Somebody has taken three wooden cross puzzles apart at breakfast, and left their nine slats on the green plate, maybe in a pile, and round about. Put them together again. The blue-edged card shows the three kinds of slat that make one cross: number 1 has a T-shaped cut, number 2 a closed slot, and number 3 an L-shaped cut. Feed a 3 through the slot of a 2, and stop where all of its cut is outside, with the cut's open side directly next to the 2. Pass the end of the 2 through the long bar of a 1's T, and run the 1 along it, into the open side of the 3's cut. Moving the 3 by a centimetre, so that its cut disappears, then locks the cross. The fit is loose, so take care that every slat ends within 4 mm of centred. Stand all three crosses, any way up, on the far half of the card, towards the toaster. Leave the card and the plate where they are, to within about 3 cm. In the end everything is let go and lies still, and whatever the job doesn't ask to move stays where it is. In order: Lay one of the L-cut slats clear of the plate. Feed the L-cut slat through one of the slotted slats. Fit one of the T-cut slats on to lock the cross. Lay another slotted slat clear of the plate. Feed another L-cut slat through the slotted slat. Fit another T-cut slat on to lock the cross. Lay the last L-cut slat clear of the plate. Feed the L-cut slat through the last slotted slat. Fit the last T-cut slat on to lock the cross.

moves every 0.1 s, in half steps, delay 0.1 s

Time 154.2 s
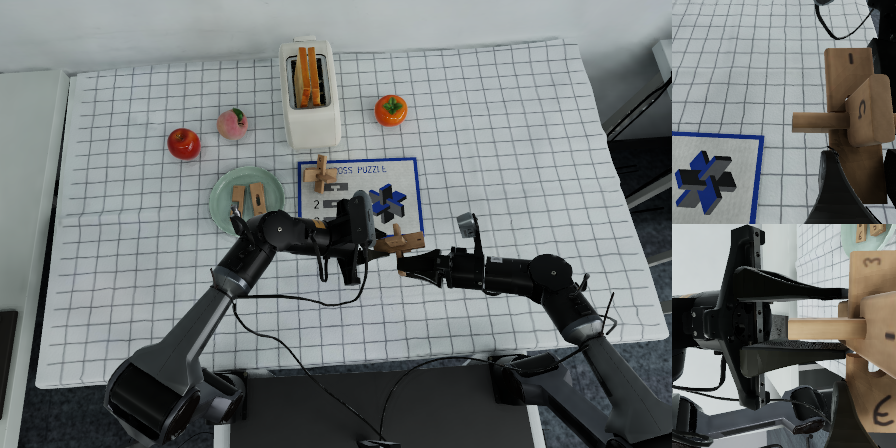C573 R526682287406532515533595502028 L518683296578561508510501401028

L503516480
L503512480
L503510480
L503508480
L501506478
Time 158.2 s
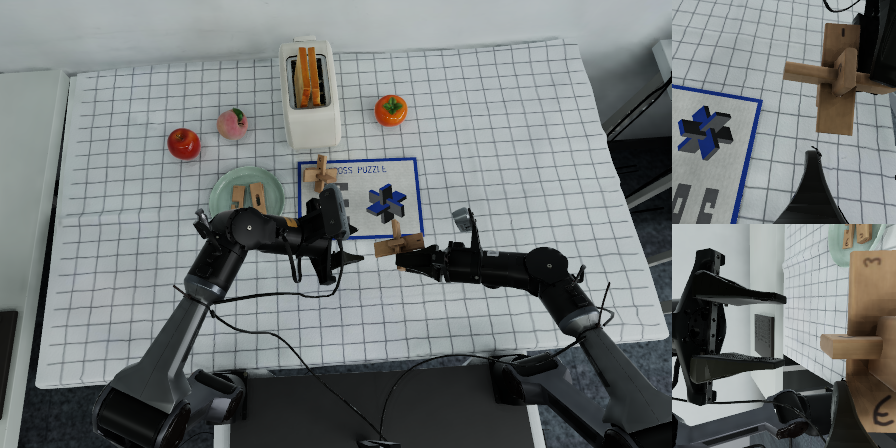C573 R526686291410540514542591507028 L504680296571569509522489403044

R515590545529472444490 L403584615476436529500
R519588545529470446490 L397580612480436529500
R522586541529466448490 L392578608482436527500
R524582539527464447490 L386578604484436527500
R526578540529462450490 L380576597486436527500
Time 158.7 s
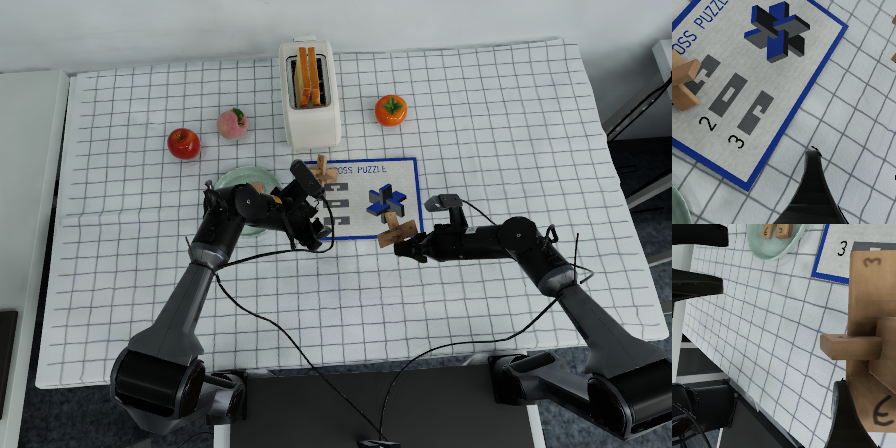C573 R529703301427568509567567532028 L487698312551585515559478422044

R528574542529460452490 L377574591486436527500
R530568544531458454490 L371572585488436527500
R529562546531458456490 L367570579490436527500
R527554554534456458490 L362568572492436528500
R525548559536456460490 L358566568494438528500
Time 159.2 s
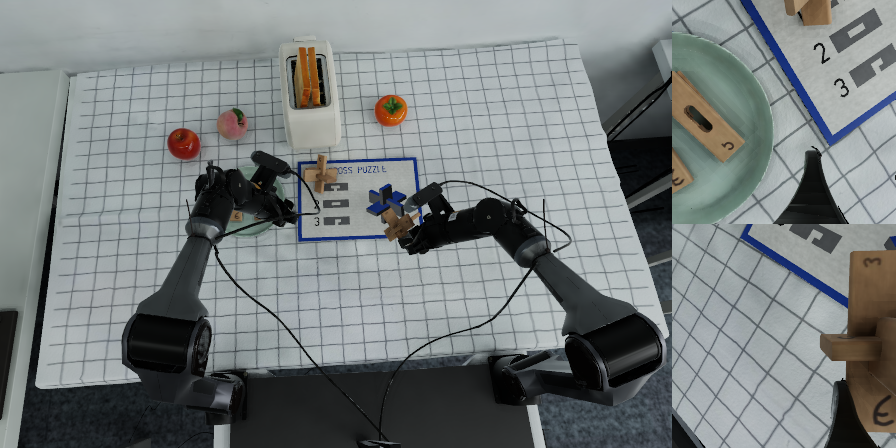C573 R534716310449586507570536561028 L466714323527595515587482455044

R520540565538456462490 L356566562496438528500
R518532569540456464490 L355564556498440528500
R512524577542458464490 L377562547503452524500
R507518581544458466490 L402558540505464518500
R499510586544458468490 L436536532507478512500
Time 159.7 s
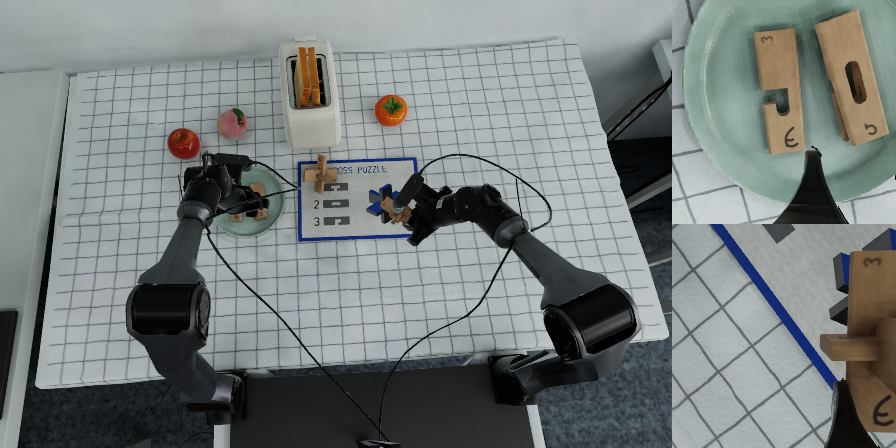C573 R538724323468593518553502585028 L443728329506599512599496490044

R491506590546458471490 L460518526508488506500
R481504595548458473490 L471506520508492504500
R470502598550458473490 L475502519510494505500
R458498602551458477490 L475502519510494505500
R448494601551458479490 L475502519508496504500
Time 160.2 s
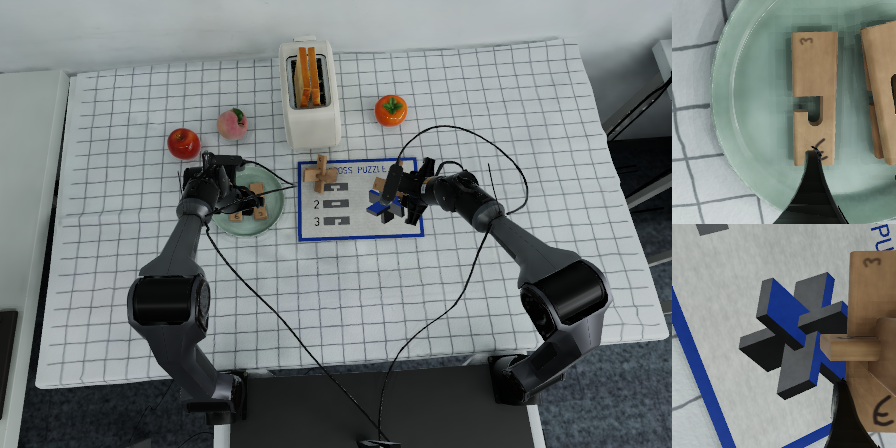C573 R536726342477590538526468591028 L440731330503599513600498496044

R441498591549462483490 L479502515506496504500
R437504581545464485490 L487502509
R455520552531476492490 L494498508
R474532527518486495490 L498498504
R487532509508494498490
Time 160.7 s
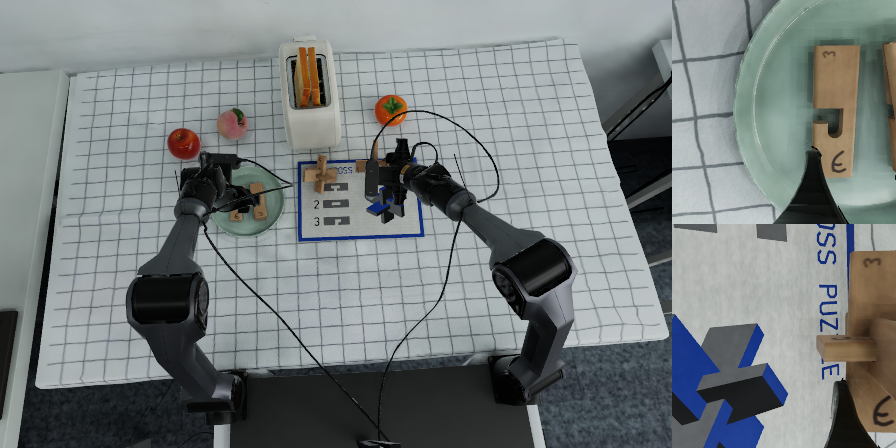C573 R526729358475579555502443582028 L437732332500599515600500497044

R492530502504496500490
R494522496
R494512496
R490506491505498482490
R485502489508498466490
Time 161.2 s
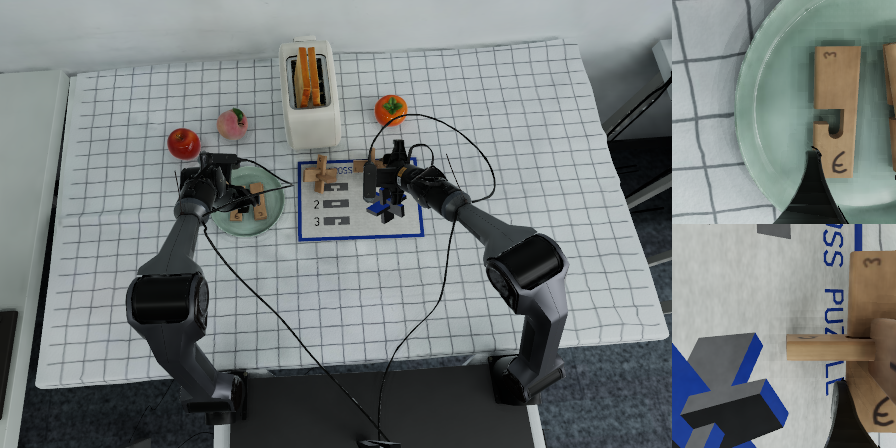C573 R525733360474578557500441580028 L437732332500599516600500498044

R479498489509500452490
R479496489509500446490
R481496489509502446490
R483498489511502447490
R484498491511504447490
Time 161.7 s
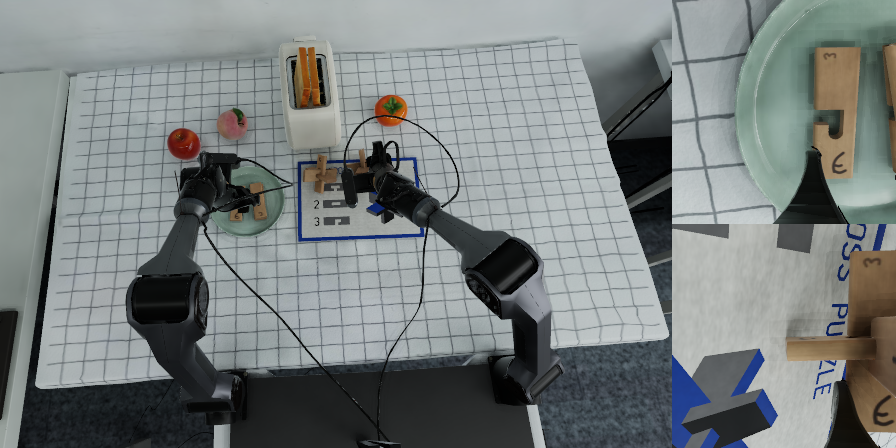C573 R520730359496578563481438576028 L437732332500599516600500498044

R484500491511504447490
R492502492508502462490
R500504494505502478490
R504506494503500490490
R506506496500500494490
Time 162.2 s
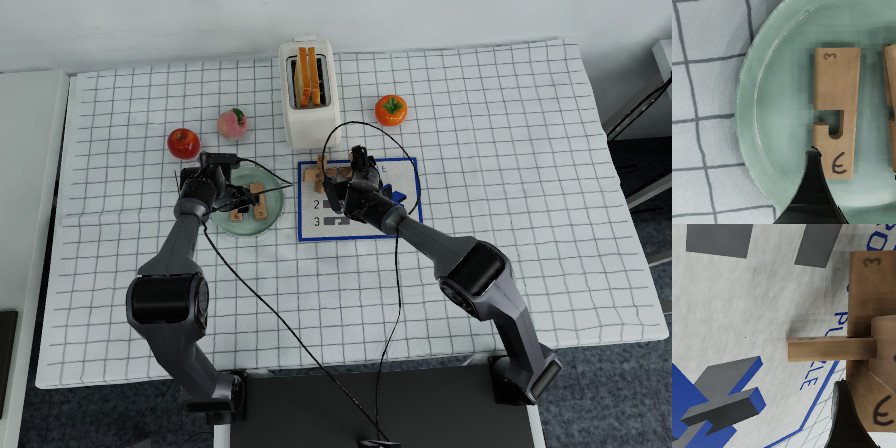C573 R516729358514573567466440573028 L437732332500599516600500498044

R506506498
R506506498
R506506498
R506504498
R506504498
R506504498
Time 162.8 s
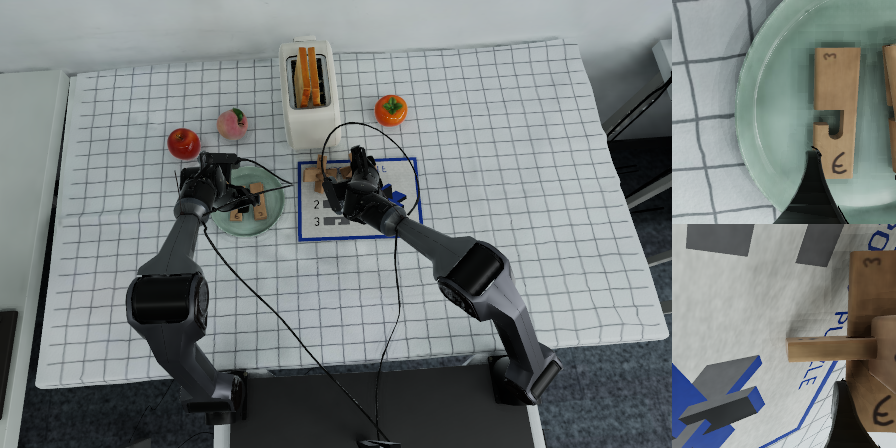C573 R517729358515572567465440572028 L437732332500599516600500498044

R504504498
R502504498
R502504498
R502504498
R502504498
R500504498
R502504498
R502504498
R500504498
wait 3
L498514500
L496526500500500498500
L494536500
L492538496
L496530494
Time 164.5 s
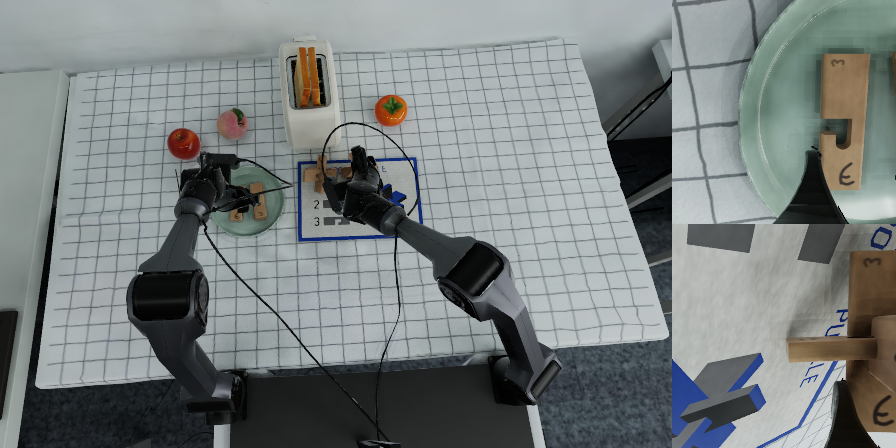C573 R517729358516572567465440572028 L436735333500599517600500498044

L500524492
L502524492
L502526492
L502528492
L502528492
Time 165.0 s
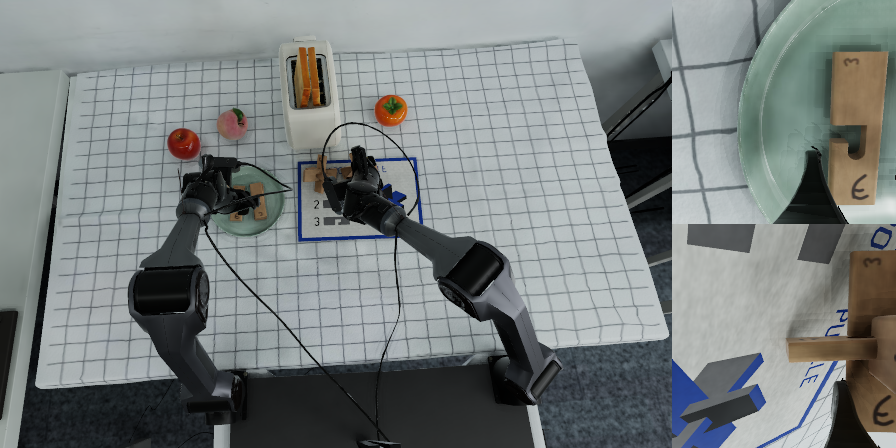C573 R517729358516572567465440572028 L436738333500599517600501498044

L502520492
L502516492
L502510492
L502510492
L503510490
L503510490
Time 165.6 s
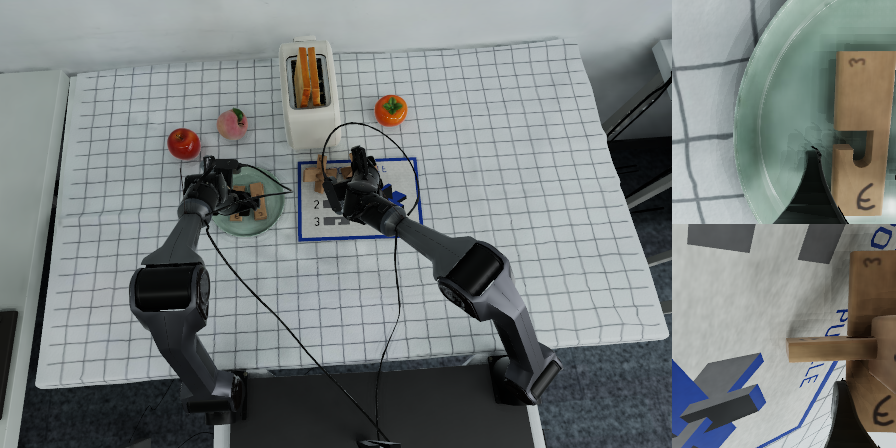C573 R517729358516572567465440572028 L436740333500599517600500498044

L502508492
L500504496
hold
hold
hold
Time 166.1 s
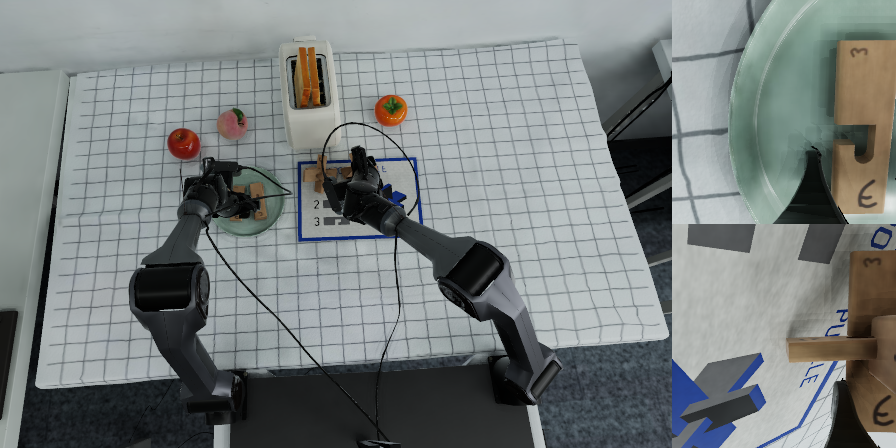C573 R517729358516572567465440572028 L436741332501599516600500498044

hold
R502500500500500500529 L500500500502500498460
R500500500500500500529 L500500500502500498460
R500500500500500500523 L502500500500500500470
R492480506 L502500498500500500472
R489470509506500506500 L502500498500500500472
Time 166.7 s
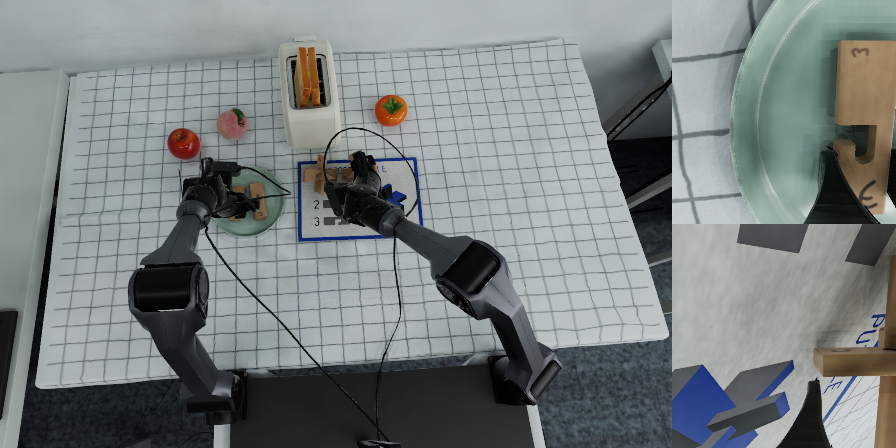C573 R518734356518574565464444574055 L436741332501599517600499498028

R491472510506500506500 L502500498500500500472
R491474510506500504500
R495452488506500504500 L502470498
R500434468 L500440500
R521428455500504504490 L524426497498498500490
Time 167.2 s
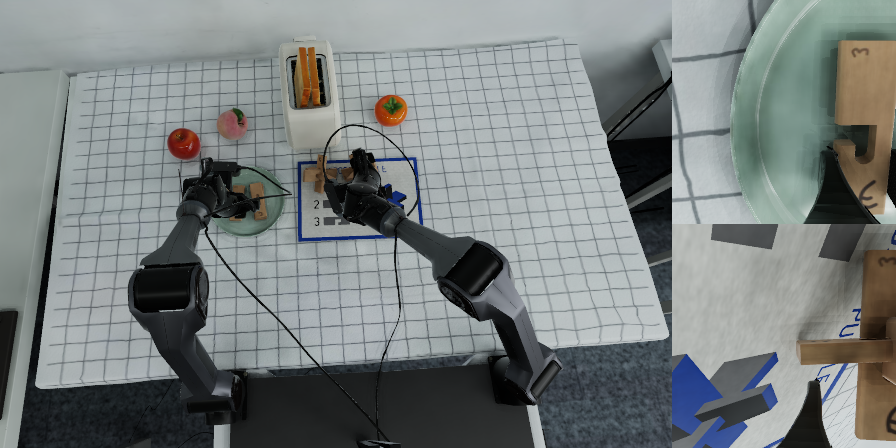C573 R518729356517573567465441573055 L436740332502599516600499498028

R539434450496508504490 L548418499498496500490
R582456459487520511495 L587444493498492500490
R616472471481530517500 L613468486498490500490
R640482474477538523500 L628486477496488500490
R646486472478540527500 L630492471496486502490
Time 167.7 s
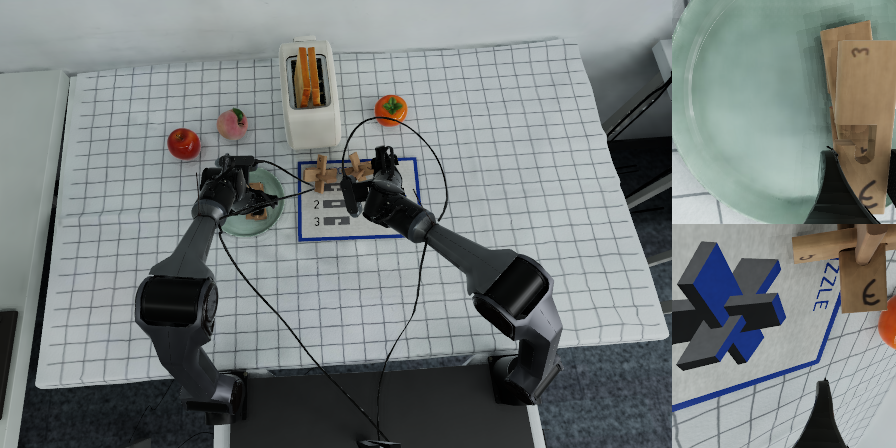C573 R530716348518577561479443579046 L450732330502599513600498502028

R639486460480540529500 L627492459498486502490
R633486451482542533500 L623494453498486502490
R624486441484542537500 L617494445498486502490
R618486435488544541500 L614494438500486504490
R608486424492546544500 L610494428500484504490
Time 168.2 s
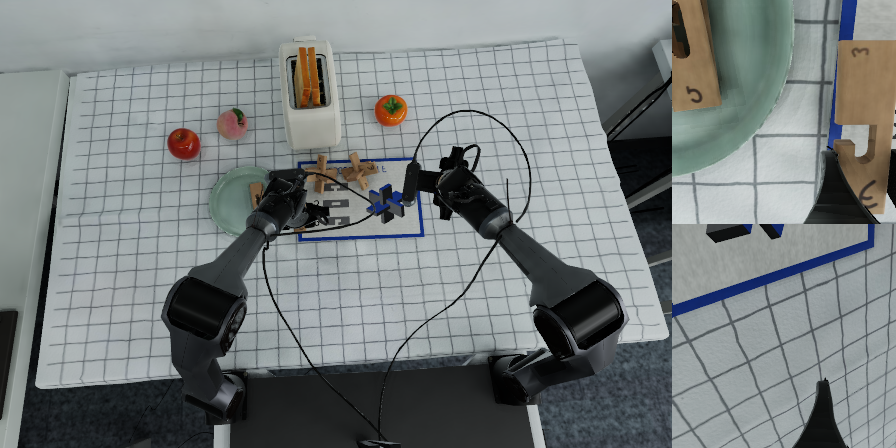C573 R561711339518588543518454587046 L478732321501599512599498510028

R601488418495548548500 L606494424502484504490
R589488411501552550500 L601492418504484504490
R579490408505554552500 L597490413506484504490
R563492409509554551500 L589492407506484502490
R553494413513554551500 L586492403508484500490
